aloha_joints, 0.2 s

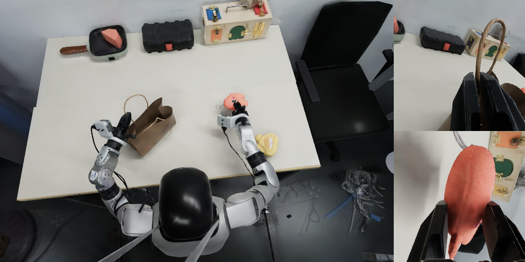R joints -37 -45 24 8 -40 20 25, 428 -215 69, 90 2 -44, 44 1 90, 26. L joints -25 28 37 -26 -67 62 0, 353 194 210, 92 -39 -1, -35 -84 42, 3. Camera -38 -23 976, 38 -2 -93, -8 -100 -1
[-0.443, 0.490, 0.641, -0.454, -1.175, 1.080, -0.008, 0.04, -0.652, -0.784, 0.414, 0.136, -0.690, 0.355, 0.442, 0.33]

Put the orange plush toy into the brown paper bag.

[-0.479, 0.581, 0.625, -0.365, -1.208, 1.117, -0.147, 0.00, -0.620, -0.845, 0.340, 0.033, -0.577, 0.316, 0.544, 0.30]
